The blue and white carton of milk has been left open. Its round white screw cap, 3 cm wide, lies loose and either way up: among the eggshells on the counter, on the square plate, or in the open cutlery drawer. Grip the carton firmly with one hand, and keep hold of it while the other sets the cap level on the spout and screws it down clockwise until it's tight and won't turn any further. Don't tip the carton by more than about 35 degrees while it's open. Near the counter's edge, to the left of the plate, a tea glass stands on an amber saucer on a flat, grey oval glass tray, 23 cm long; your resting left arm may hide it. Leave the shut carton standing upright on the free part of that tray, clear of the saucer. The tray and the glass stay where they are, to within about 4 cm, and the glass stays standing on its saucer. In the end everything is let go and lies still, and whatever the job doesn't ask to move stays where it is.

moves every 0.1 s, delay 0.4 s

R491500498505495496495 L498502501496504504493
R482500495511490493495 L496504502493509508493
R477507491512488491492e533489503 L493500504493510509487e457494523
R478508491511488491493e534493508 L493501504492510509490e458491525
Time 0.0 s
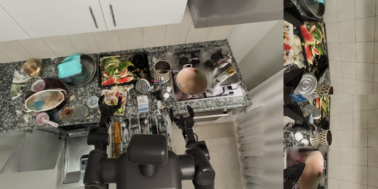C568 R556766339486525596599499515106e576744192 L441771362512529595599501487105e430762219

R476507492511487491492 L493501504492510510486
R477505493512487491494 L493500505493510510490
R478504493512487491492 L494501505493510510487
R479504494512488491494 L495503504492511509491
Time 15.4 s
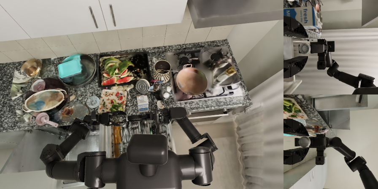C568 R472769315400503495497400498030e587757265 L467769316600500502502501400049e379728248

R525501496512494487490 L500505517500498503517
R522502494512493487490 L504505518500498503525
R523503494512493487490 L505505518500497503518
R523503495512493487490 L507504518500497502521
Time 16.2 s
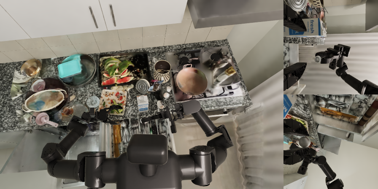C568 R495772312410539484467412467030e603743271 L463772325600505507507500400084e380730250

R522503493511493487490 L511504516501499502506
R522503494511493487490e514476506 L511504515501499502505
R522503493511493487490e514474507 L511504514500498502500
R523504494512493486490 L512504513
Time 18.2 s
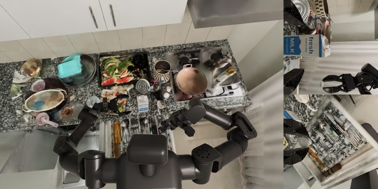C568 R526778303458591498448475418030e619714279 L478778345598513514515500401105e390739261

hold
hold
L514504502500500501500
L527507504
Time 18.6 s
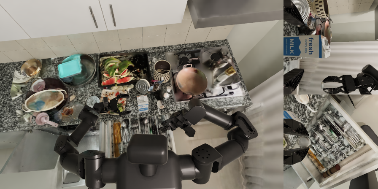C568 R527779303459591499448476418030e619714279 L479778345598513515515500401105e391740262

L536506504
L536506504501500500500
L535506505
Re502492502 L535506505
Re502492502 L521504504500500501460
L507501502500500501460
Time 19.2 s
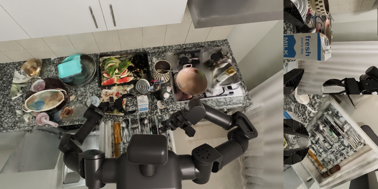C568 R527779303459591499448476418030e619713279 L489781347598514515515500401105e395743264

L499499501500500500460
L499499500500500500460
L499499500500500500460
L500499500500500500460
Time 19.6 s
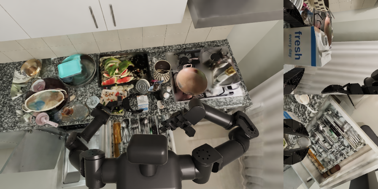C568 R527778303459591499448476418030e620712280 L500783349598515515515500401094e401747267

L500499500500500500460
L500499500500500500460
hold
L499488491
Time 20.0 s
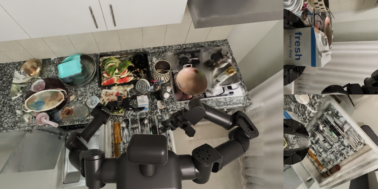C568 R527779303459591499448476418030e620712280 L499783349598515515515500401069e401747267

L497477481500500501490
L497468477
L496475473502500502490
L492489467502499504490
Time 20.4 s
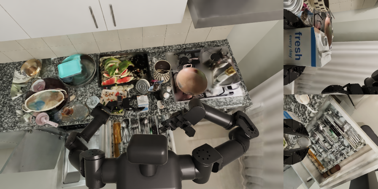C568 R527779303459591499448476418030e620712280 L499783348598516515515500401068e399746266

L490497463501499505490
Re501493501 L494497476
Re502492502 L495495477501500502490
L492495472502499504490
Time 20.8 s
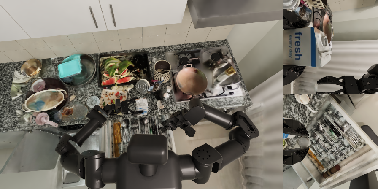C568 R527779303459591499448476418030e620711280 L497776339597520516516501401068e390740260

L490496464501500505490
L495496476
R487500499502496500490 L494498477501500503490
R474499500503492500490 L491498473502499504490
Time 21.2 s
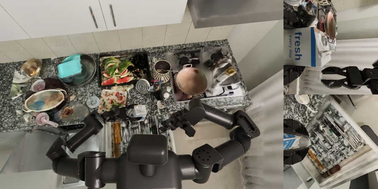C568 R527778303459591499448476418030e620710280 L493777328595526518518502402068e383733253

R467498498504489500490 L490500464501500505490
R479499500503493500490 L496498476
R479499499502493500490 L494506481501500503490
R474500501503492500490e479499524 L490515481501499504490
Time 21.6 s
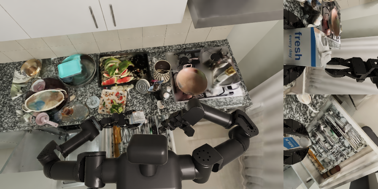C568 R524779303460591500451478416030e618711282 L489778317593533519519503402068e376724247

R467499499504490500490e474498528 L487523475500499506490
R481499500503494500490 L494512484
R481499500503494500490 L496515491500500502490
R475499501504492500490 L494523496501500503490
